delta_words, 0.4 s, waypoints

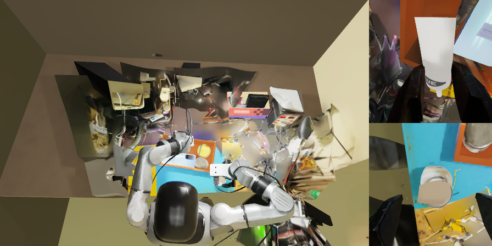R 167 998 187, -26 97 0, 4 1 100, 75. L -67 1033 344, -29 93 21, 8 25 -97, 23. Camera 1113, 0 92 40, 100 0 0

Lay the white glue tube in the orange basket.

R right 0 tipaway 0 open 1 L right 32 down 8 away 7 tipnear 1 cw 16 tipright 1 close 4
